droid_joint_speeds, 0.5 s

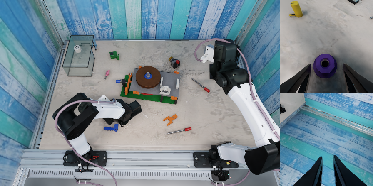R joints 16 71 72 -26 50 -90, 364 -334 358, 77 -57 -27, 40 11 91, 18. L joints -49 97 43 -46 -51 -104, 238 231 38, 51 59 -62, 77 -64 3, 53. Camera -177 29 949, 49 2 -87, 2 -100 -2

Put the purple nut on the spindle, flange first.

[0.00, 0.00, 0.00, 0.00, 0.00, 0.00, 0.80, 0.05, 0.03, -0.05, 0.08, 0.00, 0.06, 0.42]
